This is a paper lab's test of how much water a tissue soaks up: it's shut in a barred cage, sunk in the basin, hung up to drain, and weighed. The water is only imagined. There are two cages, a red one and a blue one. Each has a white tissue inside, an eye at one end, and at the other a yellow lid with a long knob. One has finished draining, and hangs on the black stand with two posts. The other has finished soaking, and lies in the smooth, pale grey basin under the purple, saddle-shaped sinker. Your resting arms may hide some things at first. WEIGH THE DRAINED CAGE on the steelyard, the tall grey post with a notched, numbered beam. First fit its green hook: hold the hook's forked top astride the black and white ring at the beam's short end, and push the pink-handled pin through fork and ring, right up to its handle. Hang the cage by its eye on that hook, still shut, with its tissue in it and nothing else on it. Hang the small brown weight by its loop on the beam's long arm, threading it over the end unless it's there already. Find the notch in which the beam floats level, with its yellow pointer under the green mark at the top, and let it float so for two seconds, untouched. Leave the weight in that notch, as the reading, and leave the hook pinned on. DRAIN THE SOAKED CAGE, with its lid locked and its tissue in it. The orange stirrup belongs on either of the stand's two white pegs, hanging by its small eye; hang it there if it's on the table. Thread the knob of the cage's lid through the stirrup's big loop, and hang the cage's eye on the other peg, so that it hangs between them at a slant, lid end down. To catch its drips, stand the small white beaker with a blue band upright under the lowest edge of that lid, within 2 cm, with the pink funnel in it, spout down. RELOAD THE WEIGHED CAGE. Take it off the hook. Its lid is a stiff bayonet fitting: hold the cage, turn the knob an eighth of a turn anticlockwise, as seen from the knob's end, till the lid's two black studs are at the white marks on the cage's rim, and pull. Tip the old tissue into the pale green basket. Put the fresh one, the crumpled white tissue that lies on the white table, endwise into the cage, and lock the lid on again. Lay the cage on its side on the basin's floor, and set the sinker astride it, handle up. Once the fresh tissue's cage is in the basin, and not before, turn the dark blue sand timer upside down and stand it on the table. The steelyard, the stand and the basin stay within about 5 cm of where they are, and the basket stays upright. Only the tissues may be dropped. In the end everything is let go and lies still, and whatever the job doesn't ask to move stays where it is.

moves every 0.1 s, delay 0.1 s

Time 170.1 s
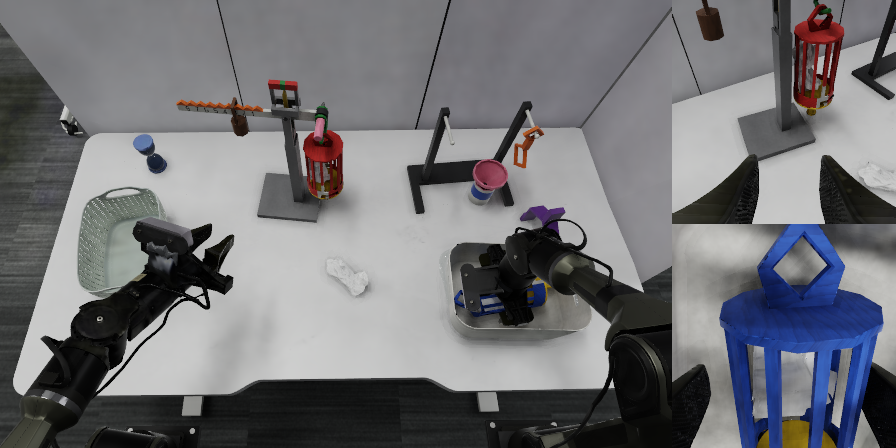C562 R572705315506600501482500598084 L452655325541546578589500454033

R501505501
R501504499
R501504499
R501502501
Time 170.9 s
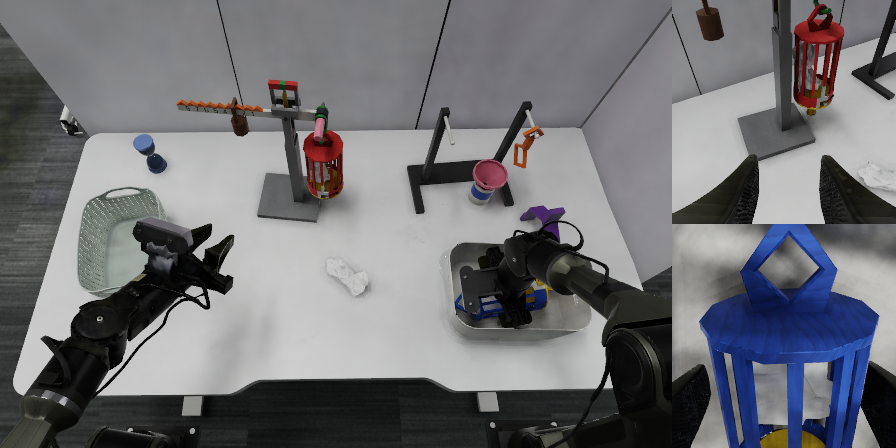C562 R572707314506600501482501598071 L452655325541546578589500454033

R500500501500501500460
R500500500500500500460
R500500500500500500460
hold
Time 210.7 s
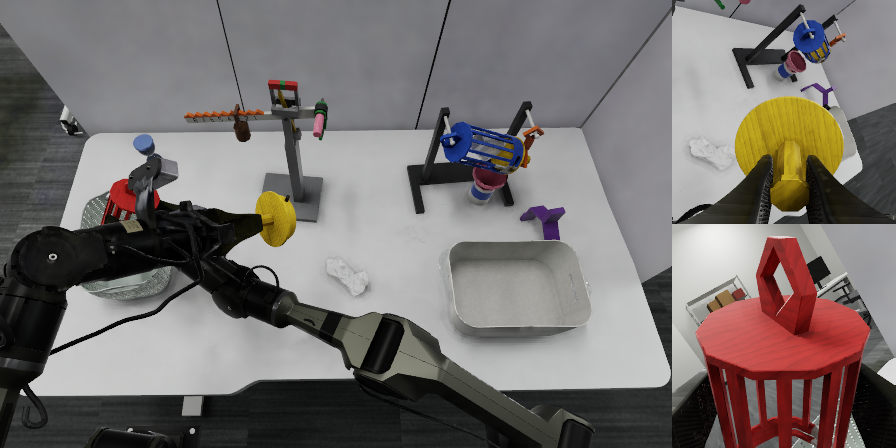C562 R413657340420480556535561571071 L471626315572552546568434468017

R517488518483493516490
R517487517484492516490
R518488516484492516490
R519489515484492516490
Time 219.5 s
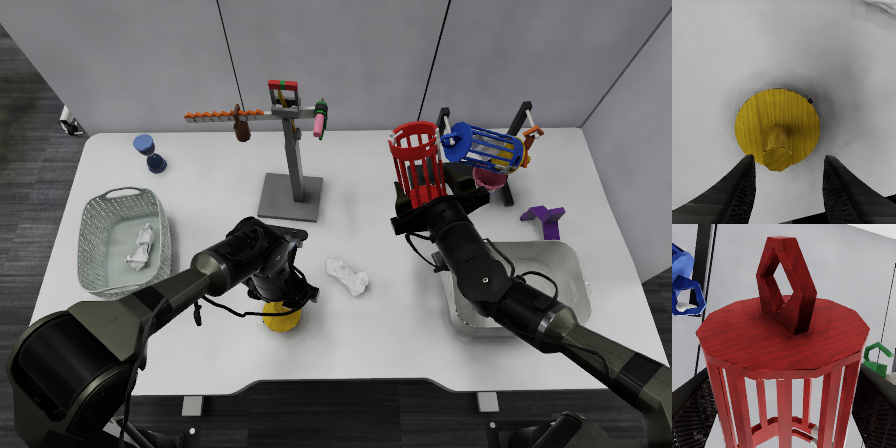C562 R530650347478535591406516471071 L473692310503600498598496479037

L517484504501476498500
L519490509501476498509
L520496513501476499509
L521503516500476499511
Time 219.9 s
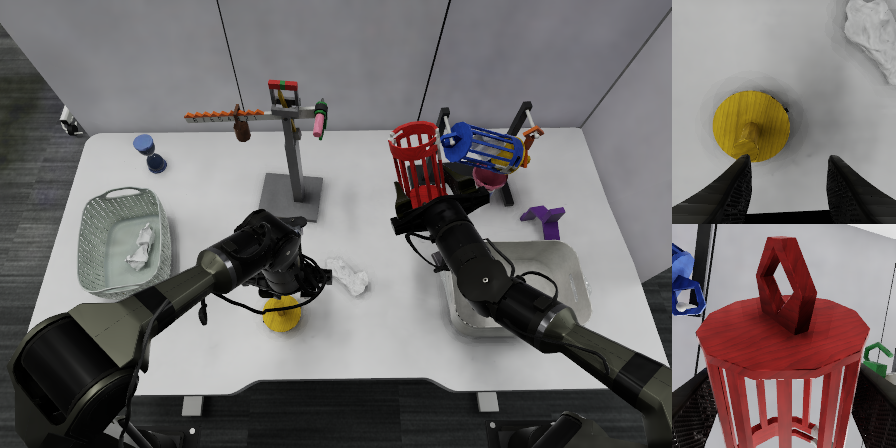C562 R530650347478535591406516471071 L479688313506600502600494507045

L521507518500476499507
L522509520500476498510
L523510522501476498508
L524510523501476498511
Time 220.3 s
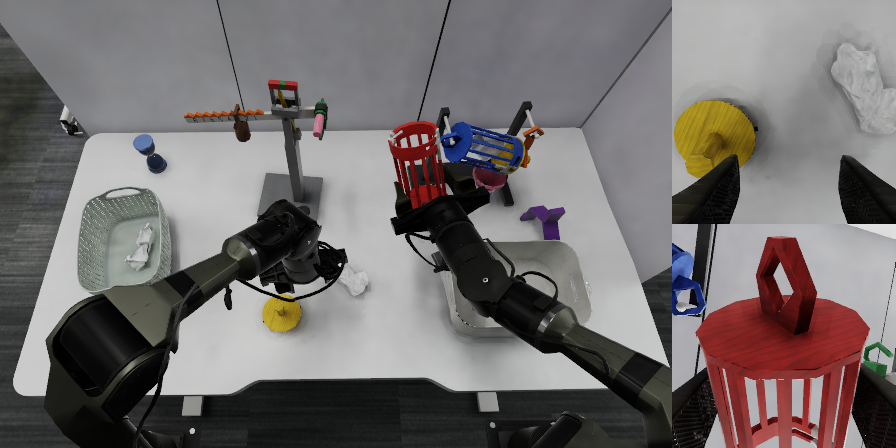C562 R530650347478535591406516471071 L487692320506600503593493537060

L524509523502477498508
L517506516501484498500
L515505514501486498508
L515504514501487498507
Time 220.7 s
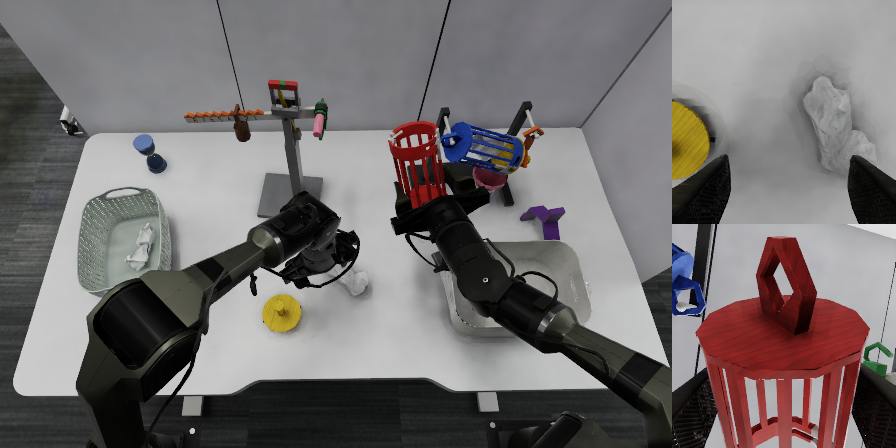C562 R530650347478535591406516471071 L491695324506600505585492552070

L516504514501486498500
L512503511501490499500
L510503508501492499507
L508502507501493500507
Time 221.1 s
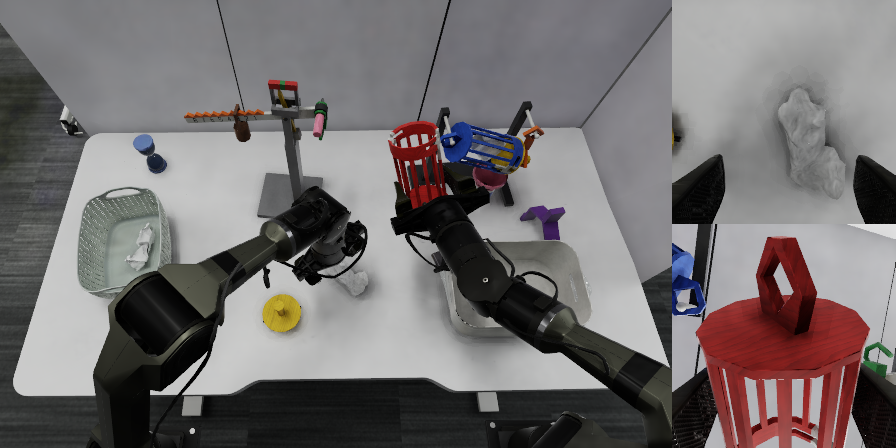C562 R530650347478535591406516471071 L495696329507600507576491564077

L508502507501493500500
L508502507501493500500
L508502507501493499500
L508502506500494499500
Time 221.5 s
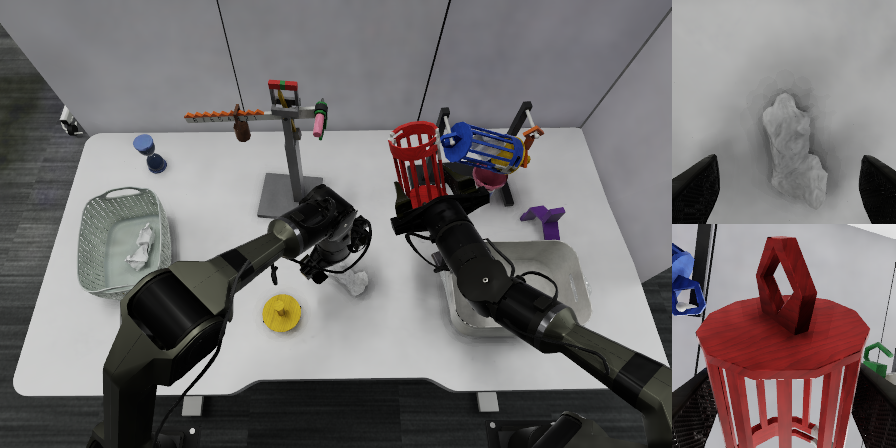C562 R530650347478535591406516471071 L497697331507599508572490569078

L506501504500496499500
L504500502
L503499500
L502499500
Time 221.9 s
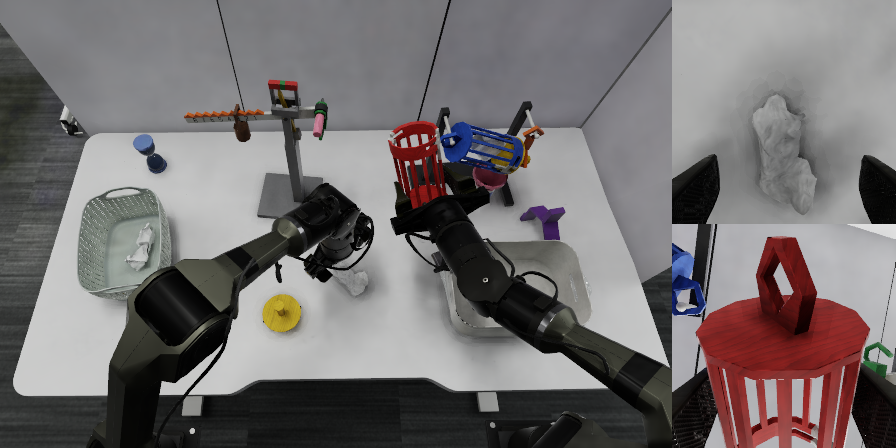C562 R530650347478535591406516471071 L498698332507599509569489571079

L502499500
hold
hold
hold
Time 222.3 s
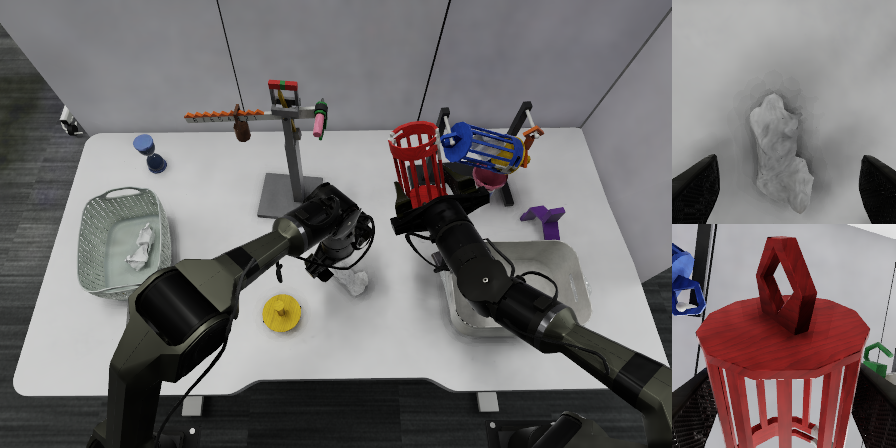C562 R530650347478535591406516471071 L499698332507599509569489571079

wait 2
L499510499497496503500
L498520498493491506500
L498519497494492505500
L497519497495494504500
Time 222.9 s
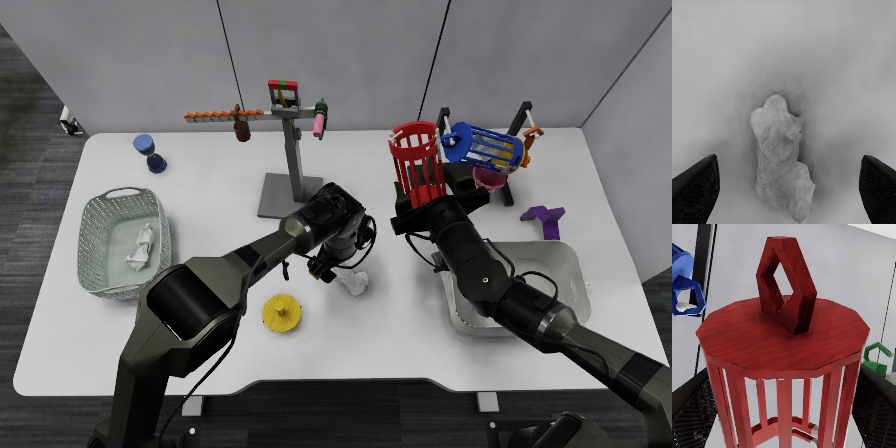C562 R530650347478535591406516471071 L499702332503600504565495576079

L498517498497496503500
L499516500498497502500
L499513500498497502500
L500510500
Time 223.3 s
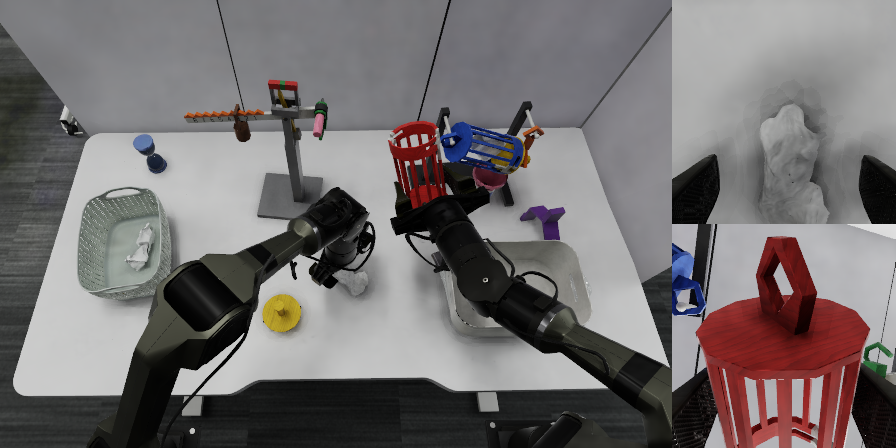C562 R530650347478535591406516471071 L498708331499600500562500579079

L500509501
L500509501
L500509501
L500509502
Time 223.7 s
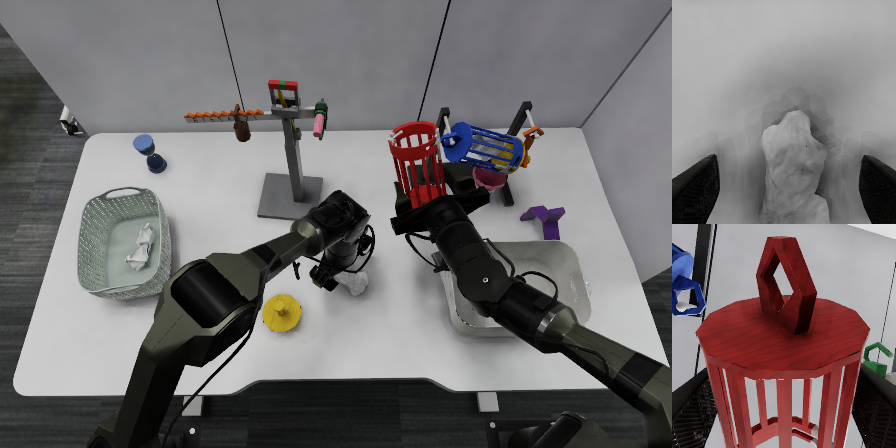C562 R530650347478535591406516471071 L498710331498600499561501579079

L500508501
L499507501501500500495
L498505500501500500495
L498505500500500500490
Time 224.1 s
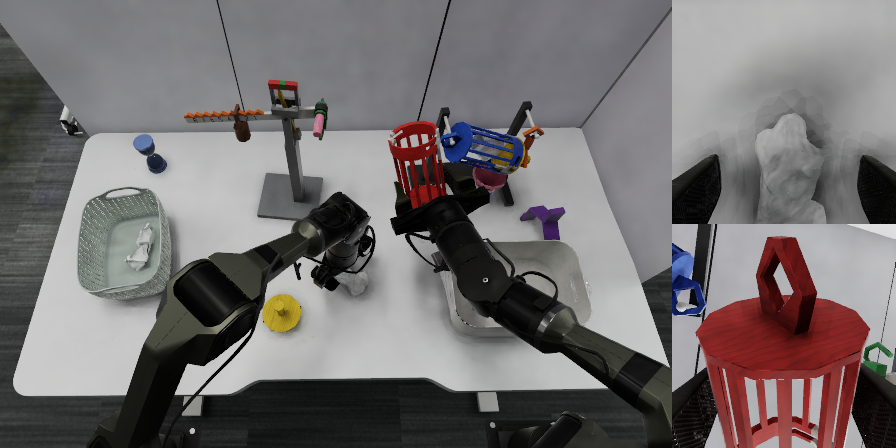C562 R530650347478535591406516471071 L498712331499600500561501580074

L498504500500501500490
L498504500500501500490
L498504500500501500490
L499502500500500500490
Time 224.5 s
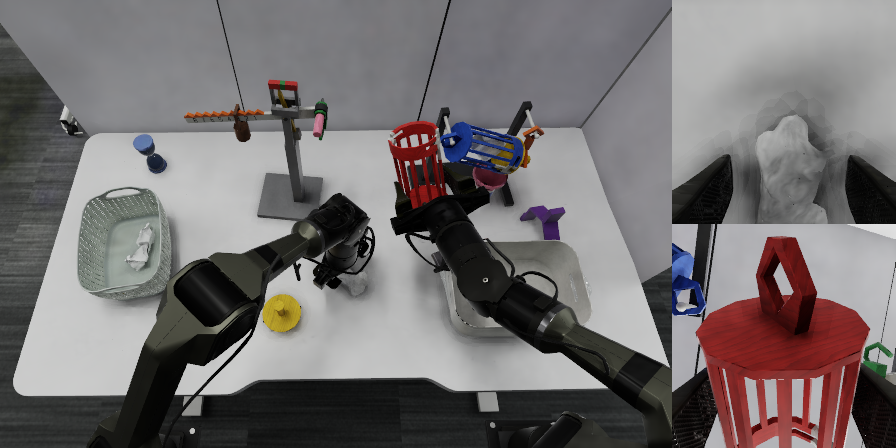C562 R530650347478535591406516471071 L498712331499600500561501579059

L499501500500500500490
L499501500500500500490
L499500500500500500490
L500500501500500500490
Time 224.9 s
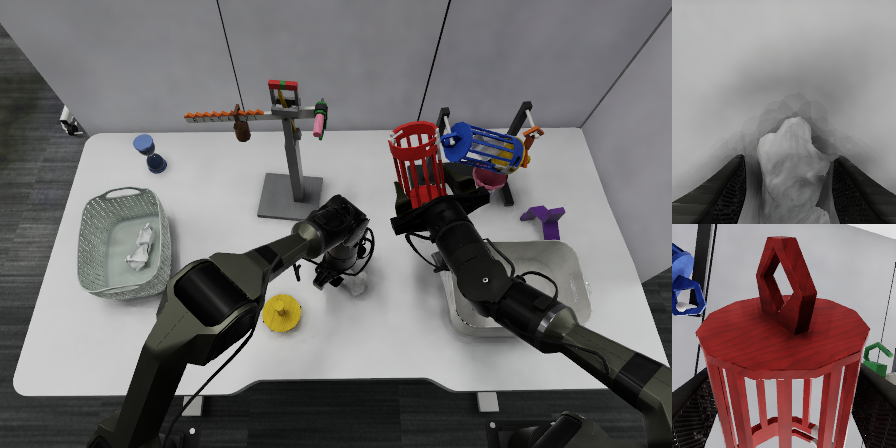C562 R530650347478535591406516471071 L498713331499600500561501579042

L500500501500500500490
L500499501500500500490
L500499501500500500490
L500499501500500500490
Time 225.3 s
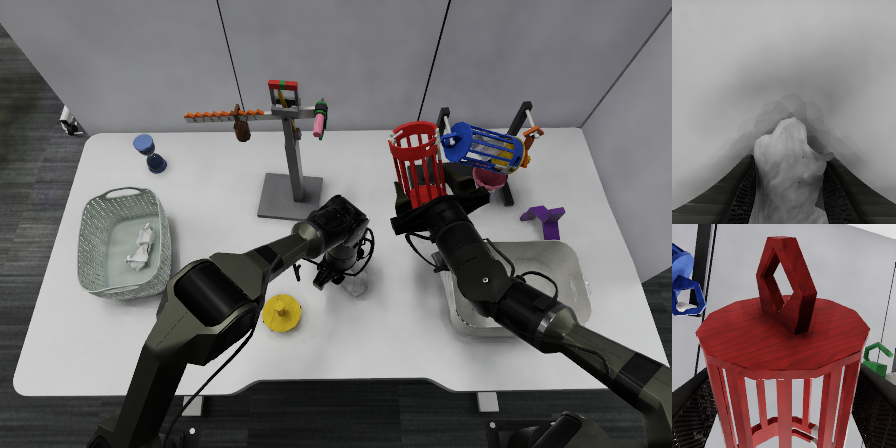C562 R530650347478535591406516471071 L498713331499600500561501579036

L501499501501500500490
L501499501501500500495
L500500501501500500495
L500499501500500500495
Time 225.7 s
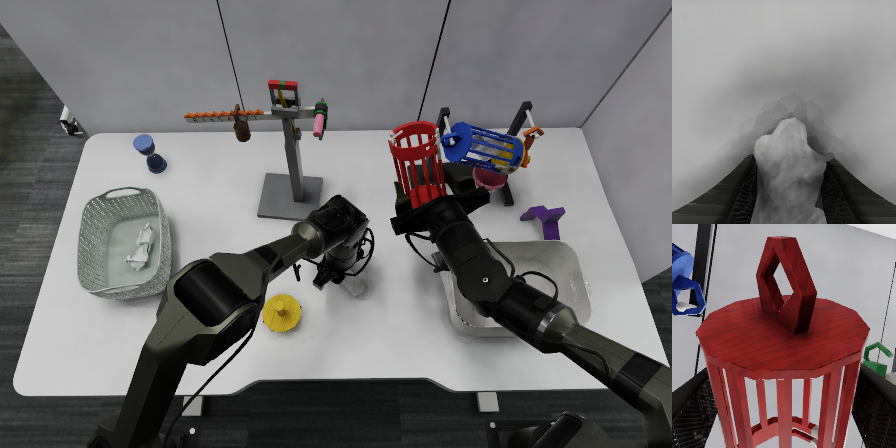C562 R530650347478535591406516471071 L498713331499600500561501579035

L500500500500500500505
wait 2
L500484500
L499469500
L497449504506504501500
L495435508512507502500
L494431511517511503500
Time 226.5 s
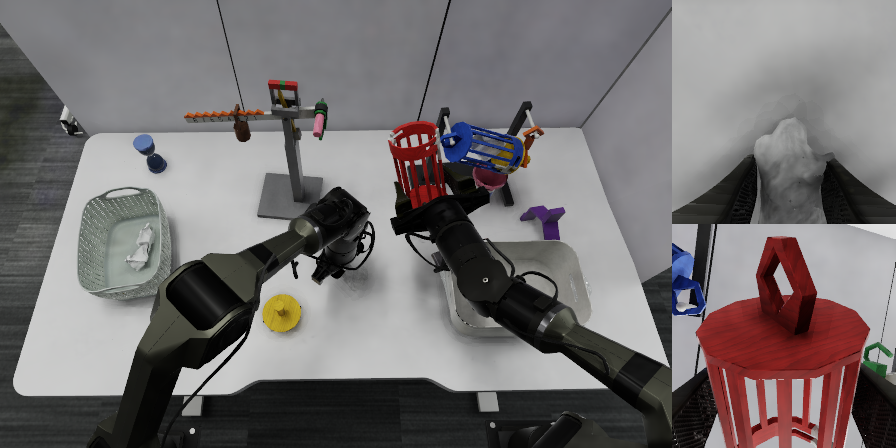C562 R530650347478535591406516471071 L497702333498600505563497578035

L494432512520513504500
L493434512520514504500
L493435512521514504500
L492436512521514504500
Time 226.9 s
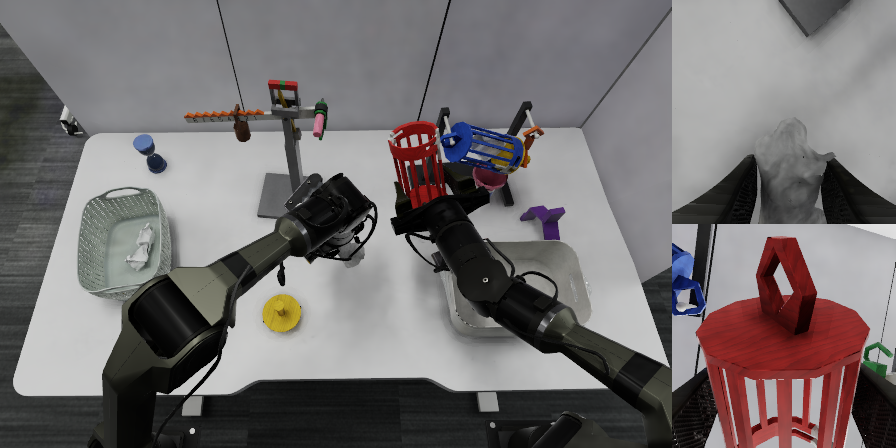C562 R530650347478535591406516471071 L495681338497596528574483565035

L492436512521514504500
L492436511520514505500
L492437511520514505500
L493435512521514504500
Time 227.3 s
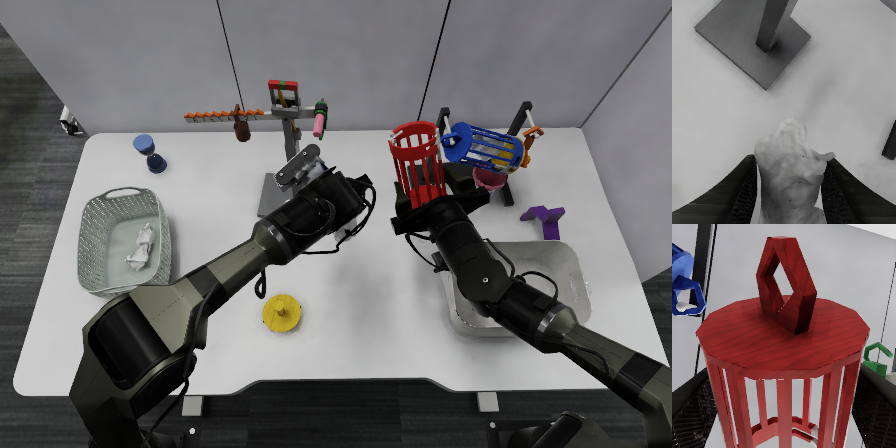C562 R530650347478535591406516471071 L492659343498586552585474546035

L493433513522514503500
L495432514523514503500
L496431514523514503500
L502431515523514502500
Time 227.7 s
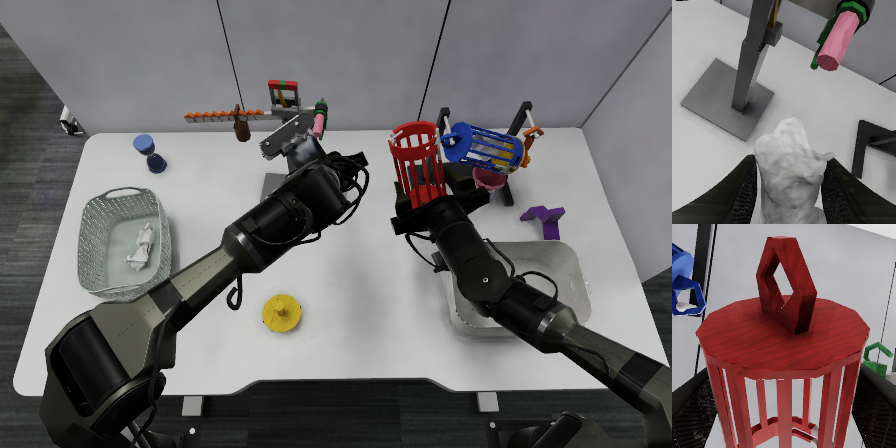C562 R530650347478535591406516471071 L490642348502574568591470529035

L507430517523515502500
L519432521523514501500
L528434525523512501500
L534449523519509501500
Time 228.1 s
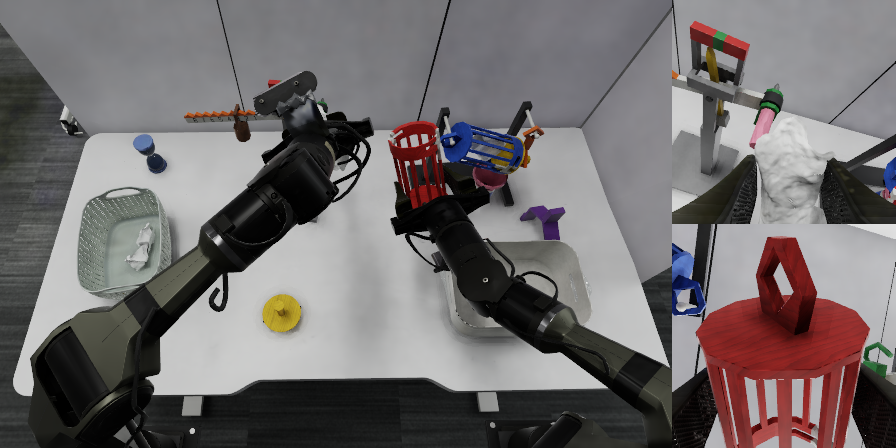C562 R530650347478535591406516471071 L494620355513554583594466508035

L538466519515507501500
L540476516512506501500
L530483511509505501500
L529486507509504500500
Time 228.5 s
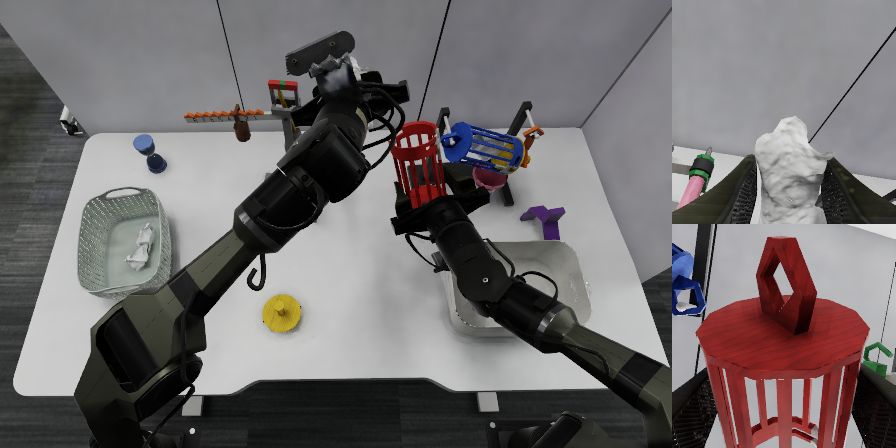C562 R530650347478535591406516471071 L507611363518541589594467496035

L528488505509503499500
L529488504509503499500
L527489502508503499500
L522491501507502499500
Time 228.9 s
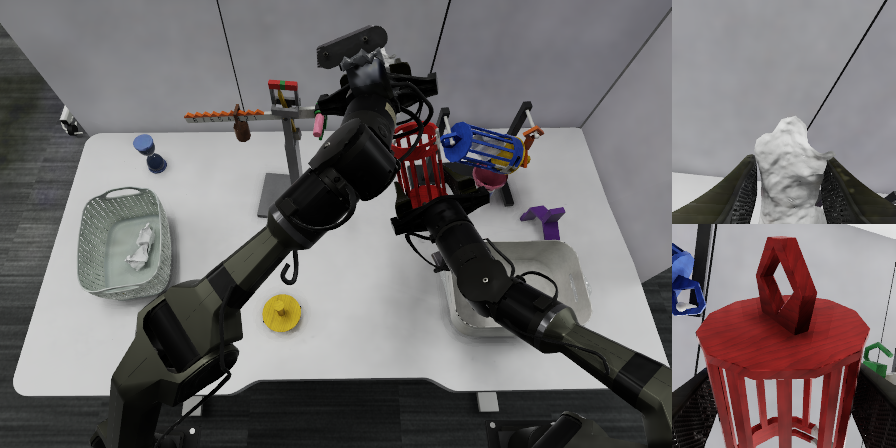C562 R530650347478535591406516471071 L515609365520534592594466492035

L514497498505502500500
L508503495
L507504494
L506501493
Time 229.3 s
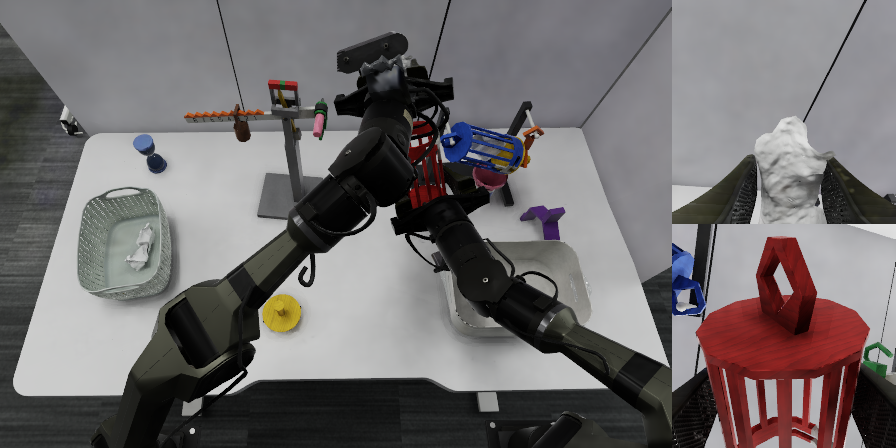C562 R530650347478535591406516471071 L518611365520532592595469490035

L505498492501501497500
L504497492502501497500
L504497493502501498500
L503495494502501498500
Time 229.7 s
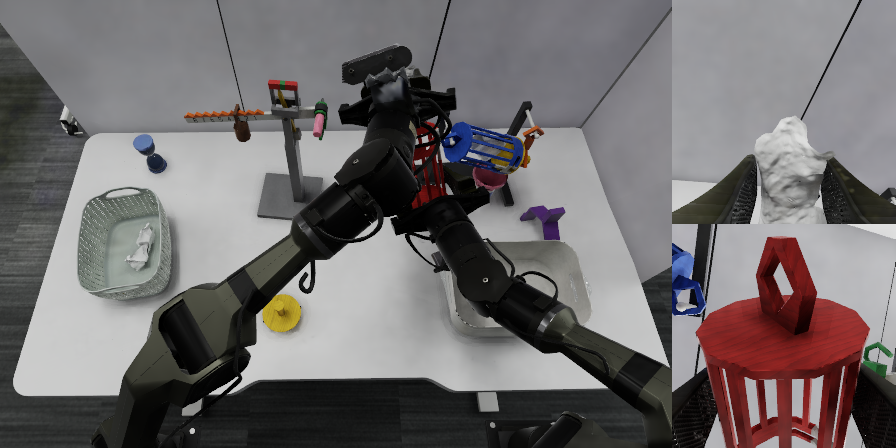C562 R530650347478535591406516471071 L519614364520532593595469490035

L502493495
L501492495
L501491495
L501491495
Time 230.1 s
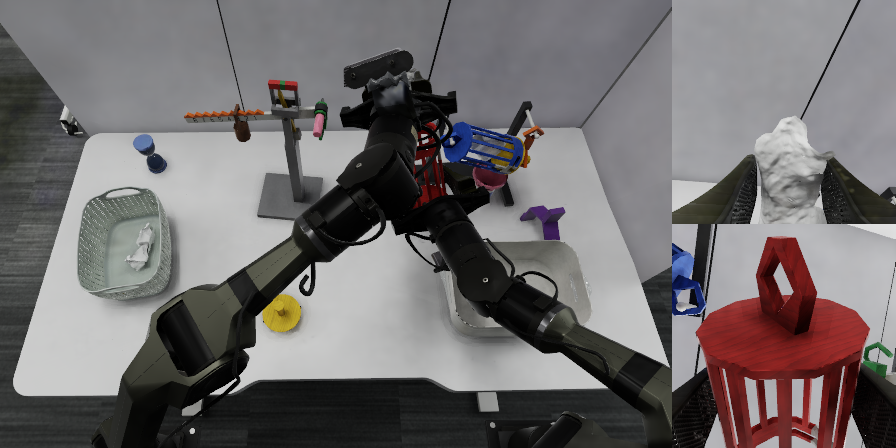C562 R530650347478535591406516471071 L519614364520531593594469490035

L502492495
L501493496
L501496498
hold
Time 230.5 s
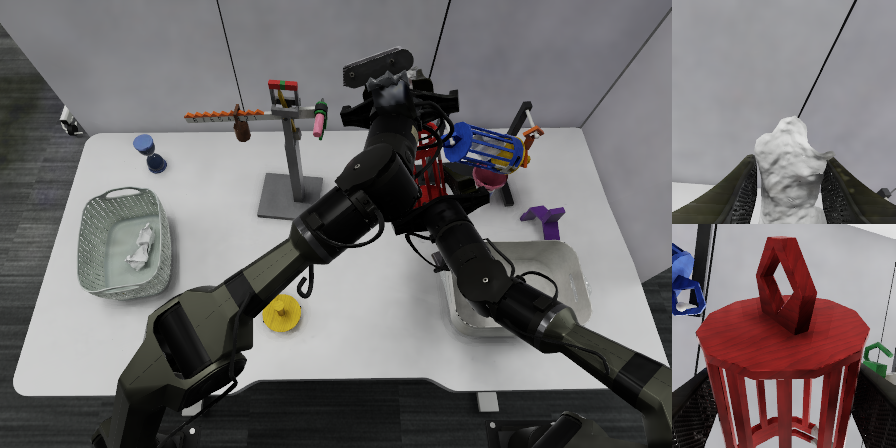C562 R530650347478535591406516471071 L520612363521530593594467489035

hold
hold
L500507498500500500490
L501513497
L503518495
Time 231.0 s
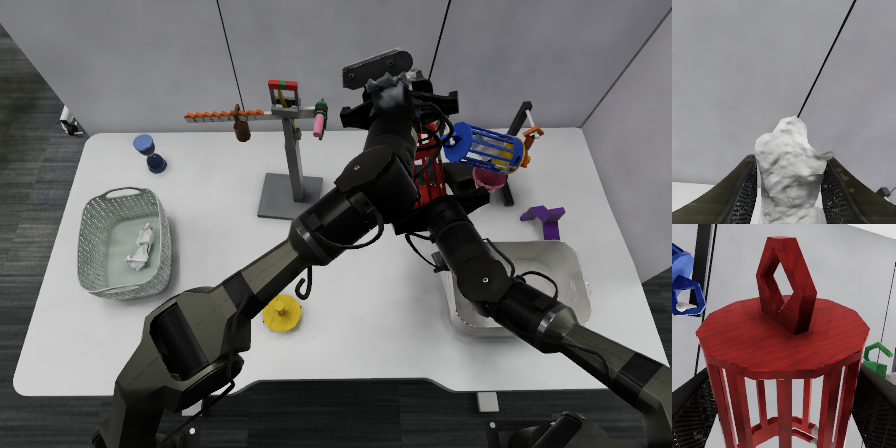C562 R530650347478535591406516471071 L520614362521530593594468489035

L505519493
L504512495
L503510495
L502509496
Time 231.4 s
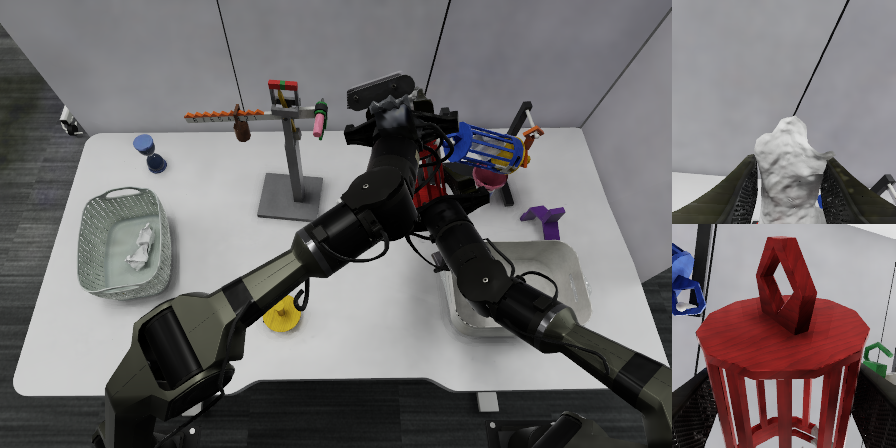C562 R530650347478535591406516471071 L521619360522530593594468489034

L502510496
L502507497
L502506498
L501506497
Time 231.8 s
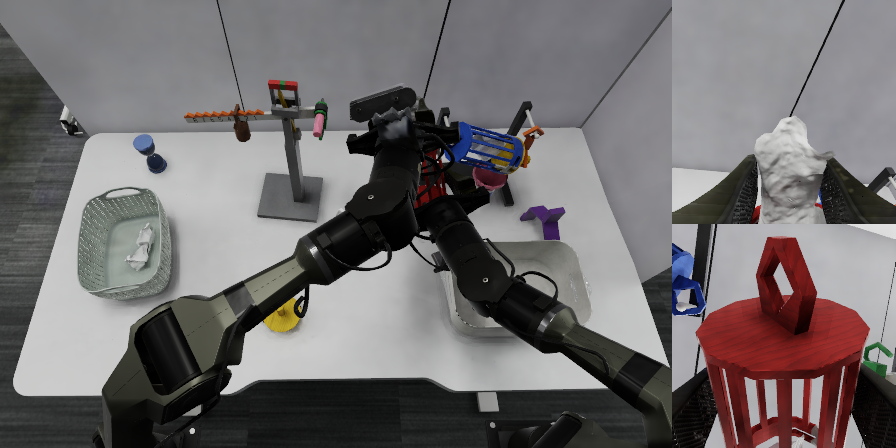C562 R530650347478535591406516471071 L522623359522530593594467489034

L501507497
L502507497
L502507497
L500504498500500499525
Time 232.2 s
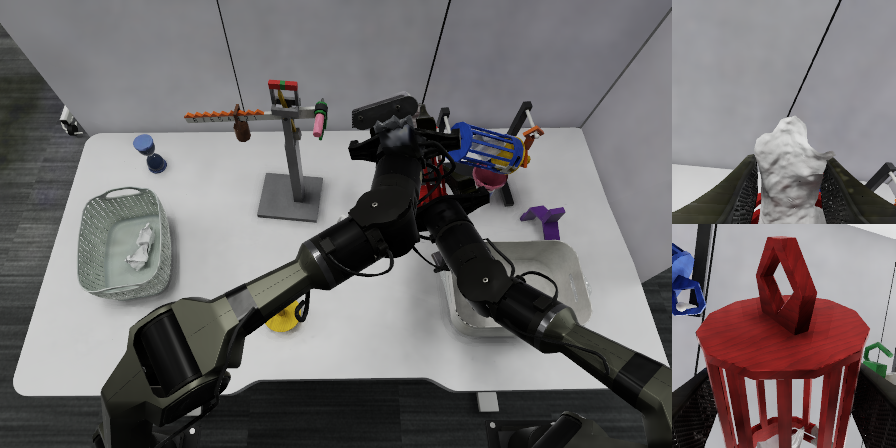C562 R530650347478535591406516471071 L523625358522530593594467488039

L499502499500500499525
L499500500500499500515
hold
hold
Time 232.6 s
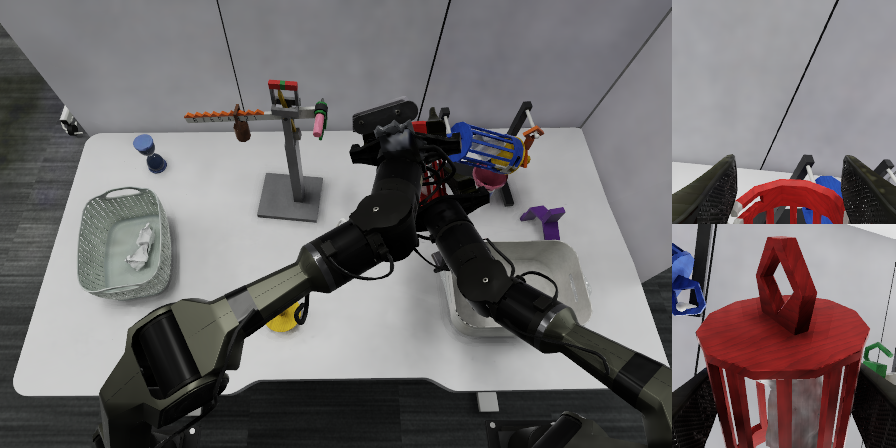C562 R530650347478535591406516471071 L523625358523530593593467488058

L498500501
L498500502
L498500502
L498500501
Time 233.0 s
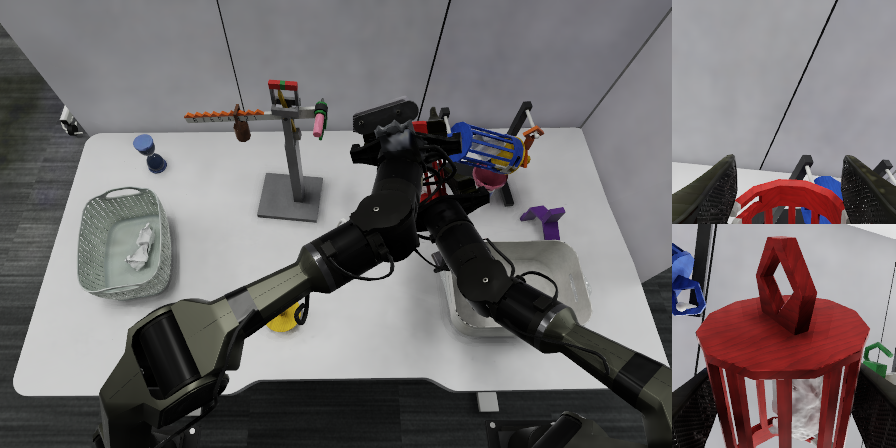C562 R530650347478535591406516471071 L523624358522529593593466488058

L499502501
L500502501
L500502501
L501502501
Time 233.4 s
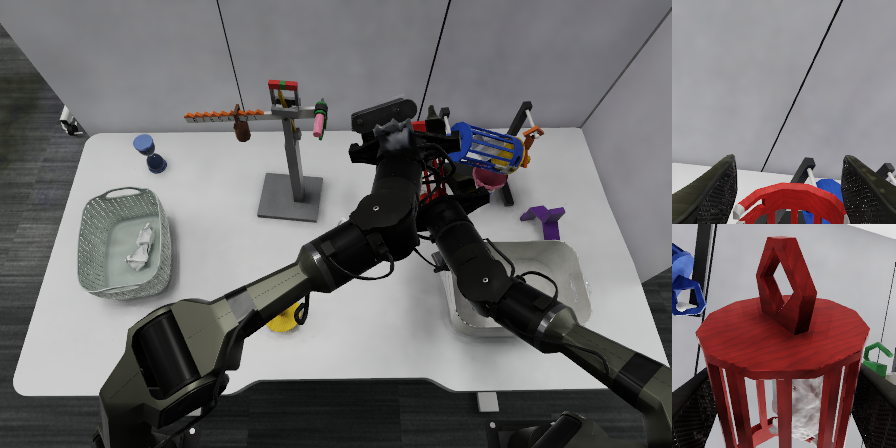C562 R530650347478535591406516471071 L523624358521529593593466489058

L501503501
L500502500
hold
hold
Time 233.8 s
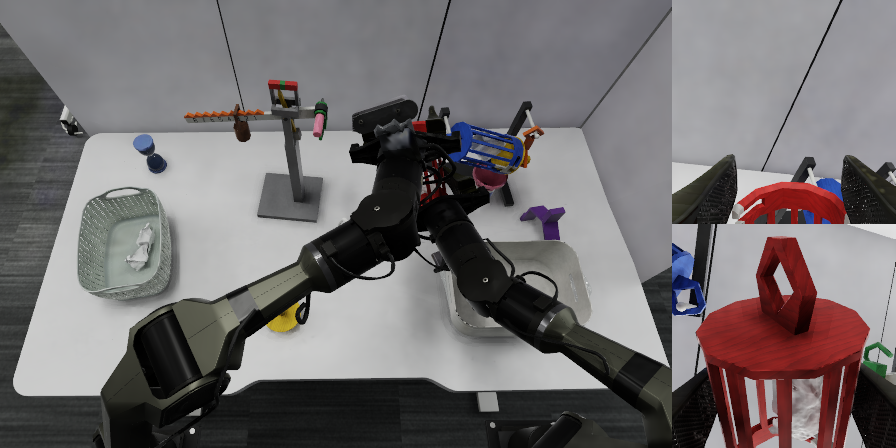C562 R530650347478535591406516471071 L523625358521530593594467489058

hold
L493489494
L486477487
L472480487497499503500
L461487488494498505500
L455497492492498507500
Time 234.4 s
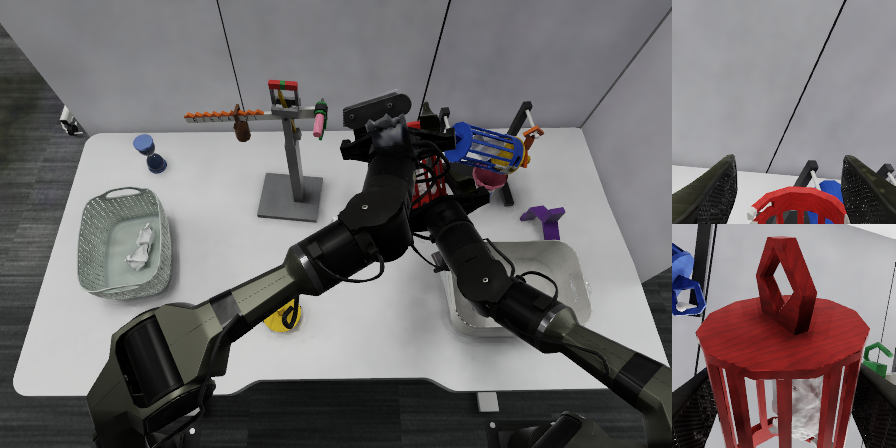C562 R530650347478535591406516471071 L517619354520532593595470489058

L466501496493498505500
R495501500499497497490 L466504495493498505500
R490502500499493494490 L462506492492499505500
R487503500499490492490 L457508490491499506500
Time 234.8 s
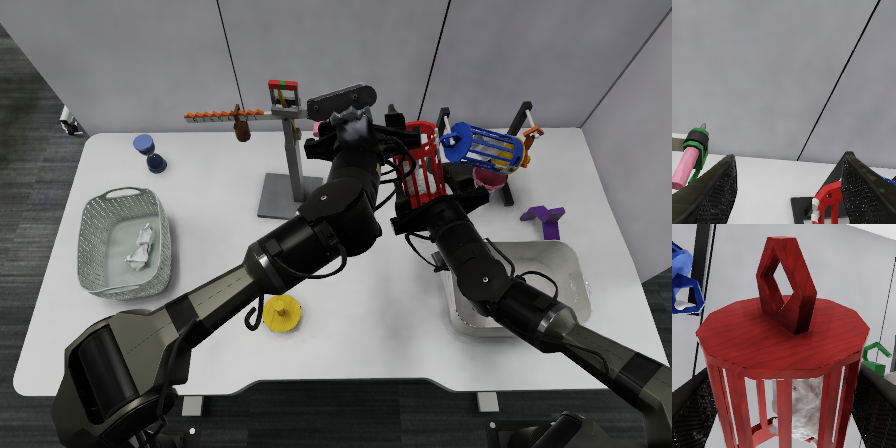C562 R529649347476535591407518468071 L505620353516540590597476493058

R489504500499492494490 L467505493493499504500
R488505500499491493490 L467506490493499504500
R487504500500490492490 L464509487492500504500
R485504499500488490490 L459510484491500505500
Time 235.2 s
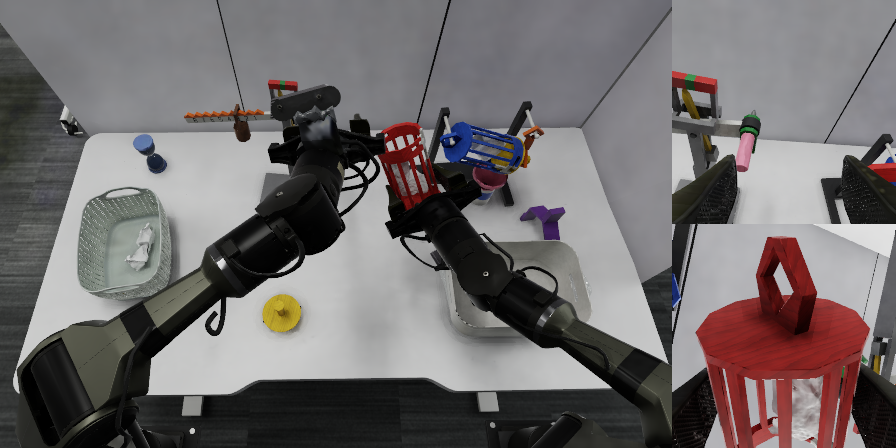C562 R525650347470538588412524460071 L493622350513548587598482496058

R488503499500491492490 L469507488493500503500
R488503499500490492490 L470508485493500503500
R487504498500489492490 L468511482492501504500
R485504498500488492490 L463513478491501504500
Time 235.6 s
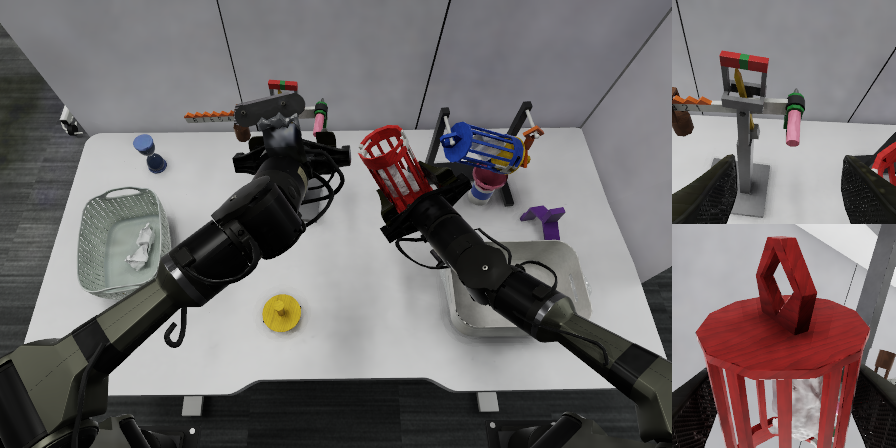C562 R522651346464540584420532450071 L482625345510556582599487497058

R488504498500491494490 L471509483493501503500
R489503498501490493490 L473511481493501502500
R488502497502489492490 L472513478493502502500
R486502497503487491490 L468516474491502503500
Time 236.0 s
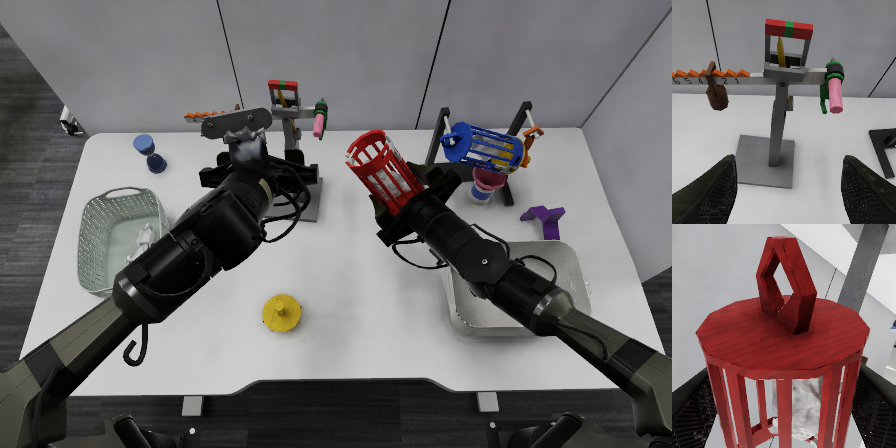C562 R518651346457542580428537442071 L472628339509562578599491496058

R488502497502490493490 L475512480493501502500
R489502497502489493490 L477513478493502501500
R488502497502488493490 L476516475493503501500
R487502496503487492490 L473518470492503501500
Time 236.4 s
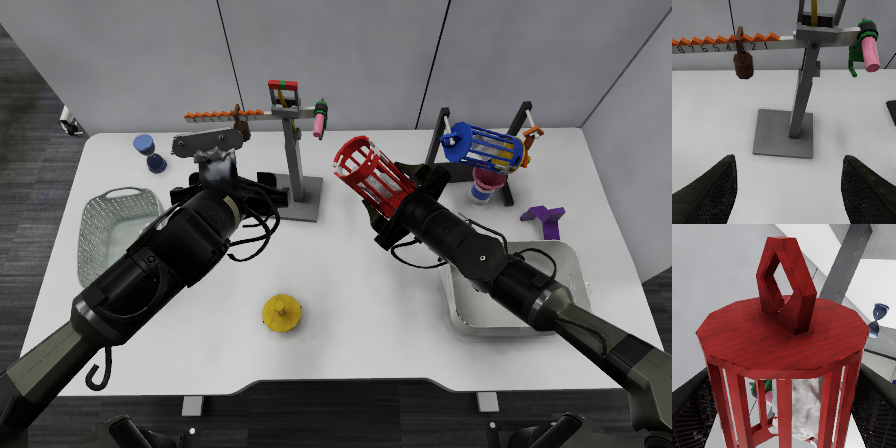C562 R514651345451544576438544435071 L464633332508569572600494495058

R490502496503490494490 L480513477494502501500
R490502496503489494490 L482514475494503500500
R489501496504488494490 L481517472493504500500
R487501495504487494490 L478521467492504500500
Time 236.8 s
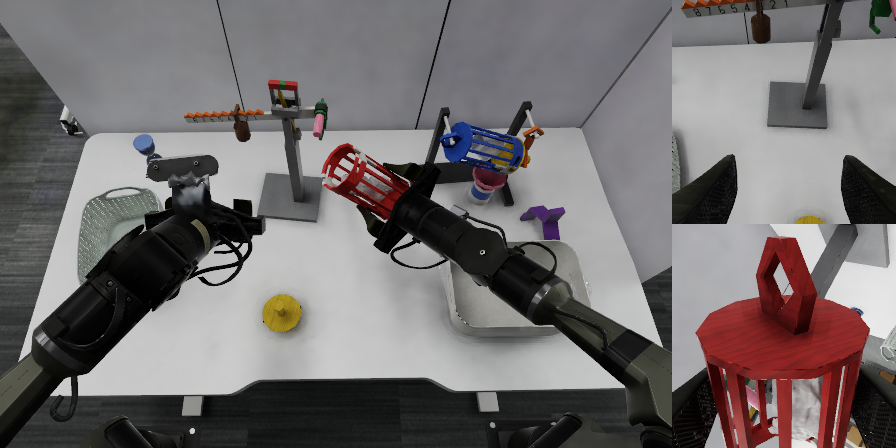C562 R511652344446545571451551429071 L456637324509573567600495492058

R490501496503490496490 L484516475493503500500
R490500496503490496490 L488520475493504500500
R489500495504489496490 L491525472492505500500
R487499494504487495490 L491530467490506500500
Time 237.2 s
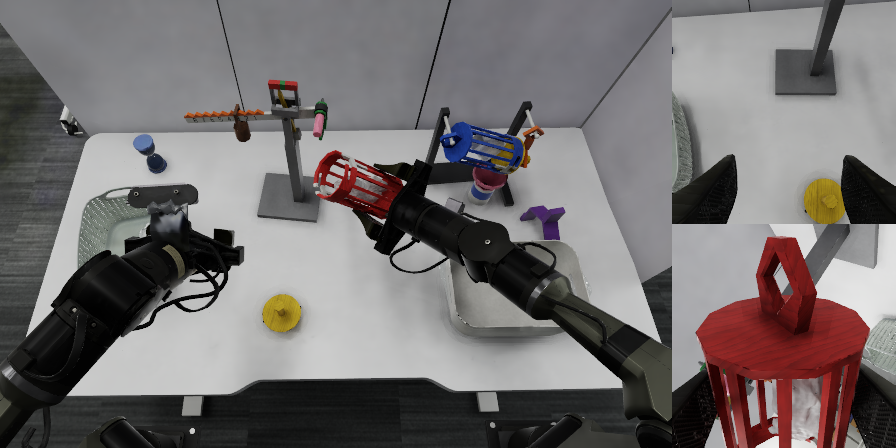C562 R509652343441545567462557427071 L451643315511579561599496487058

R489500495503489496490 L494522475492504499500
R489499494503489496490 L500526481491505500500
R489499493505487495490 L506533484489506501500
R488499493506486494490 L508538484487507502500
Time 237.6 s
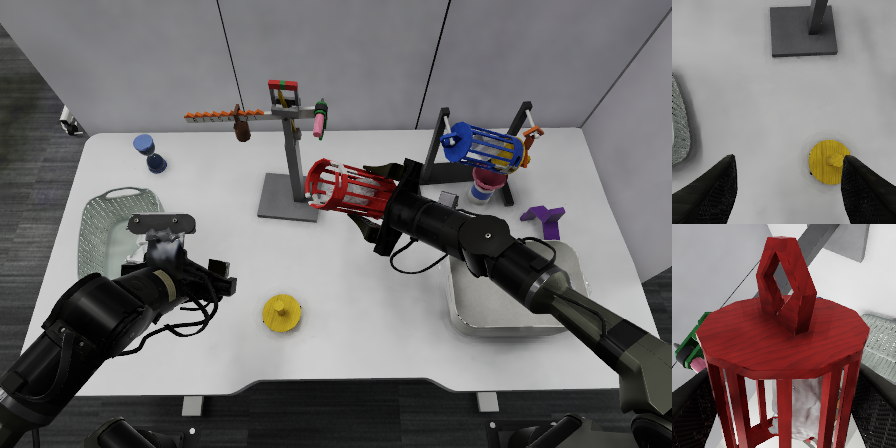C562 R505651341435546561473561425071 L449652308513585552598497482058

R489499492506486494490 L515540490486507503492
R489498492506486495490 L520541497485506504492
R490498492506486495490 L521541501486506504500
R493499495504490497490 L524540502486506504495
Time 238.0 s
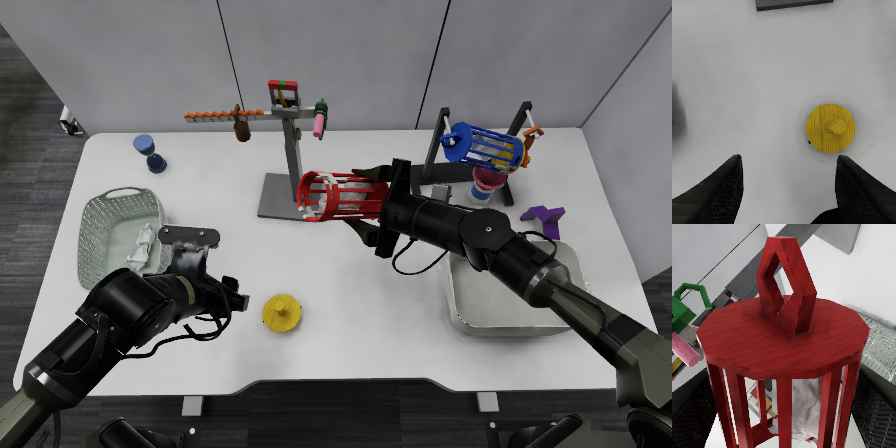C562 R502650339429546553488567427071 L454667306510594534597499474050

R496500497502495498490 L525540503486507504495
R497501498 L526538504486506504500
R498501498 L527535506487506503495
R498501499 L525531506489505502495
